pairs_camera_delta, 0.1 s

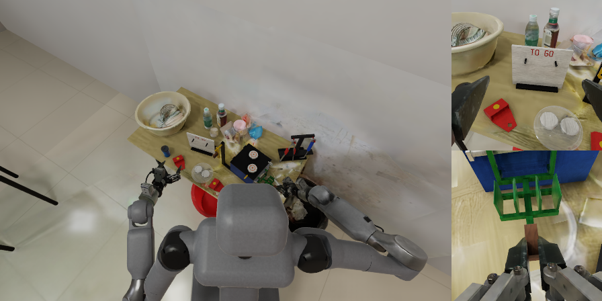R 289 213 1296, -48 1 88, 67 -64 37, 12. L -267 66 1144, 28 -64 72, 96 23 -17, 88. Camera 1292, -1 -51 -86

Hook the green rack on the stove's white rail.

R: position x=-2 y=+1 z=+6 rotation rx=+0.5 ry=-0.5 rz=+0.3 grip=-5
